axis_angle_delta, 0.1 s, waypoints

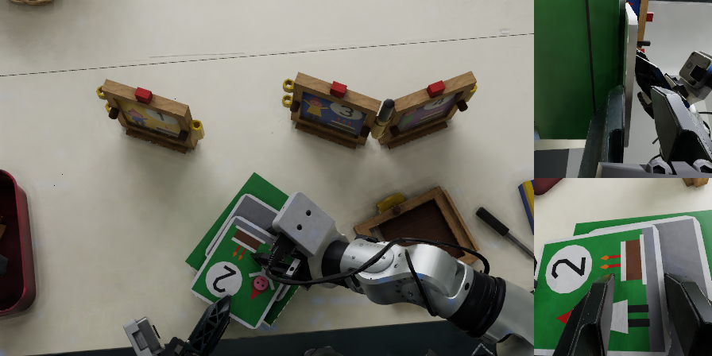R 249 6 90, 35 72 -60, 80 -56 -21, 35. L 179 59 86, 83 -56 0, 0 0 100, 20. Camera 85 14 946, 28 -2 -96, -6 -100 0

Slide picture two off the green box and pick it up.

right position: 0.5 -0.5 1.0; rotation: 0.16 0.98 -0.11 0.8; gripper: 3.5
left position: 0.0 0.0 -0.2; rotation: -0.10 -0.64 0.76 0.5; gripper: 1.4
